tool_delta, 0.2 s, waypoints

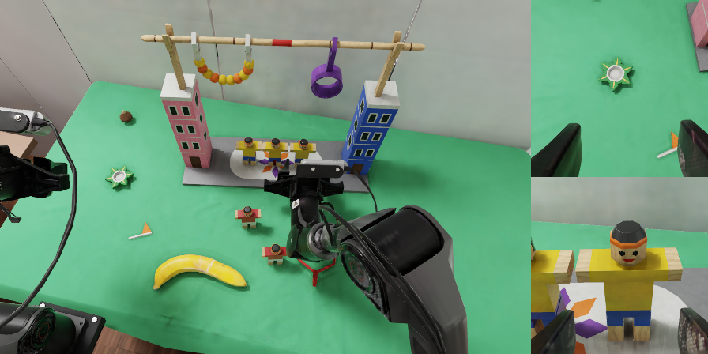R 82 664 419, 4 34 94, 100 0 -4, 56. L -341 454 282, 7 77 64, 99 1 -11, 51. Camera 724, 0 86 51, 100 0 0

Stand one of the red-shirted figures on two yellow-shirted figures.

R514502460500494505510 L500500500500500500501
